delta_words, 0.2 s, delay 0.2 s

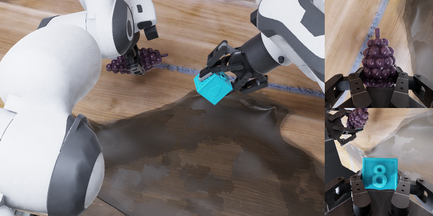R 112 830 496, -66 75 -7, 74 62 -26, 51. L -61 947 627, 23 97 4, 21 0 -98, 44. Camera 1045, 0 89 46, 100 0 0

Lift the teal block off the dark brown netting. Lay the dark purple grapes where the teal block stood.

R left 1 up 6 near 8 tipnear 11 cw 11 tipleft 8 close 40 L right 60 away 9 ccw 2 tipleft 1 close 40
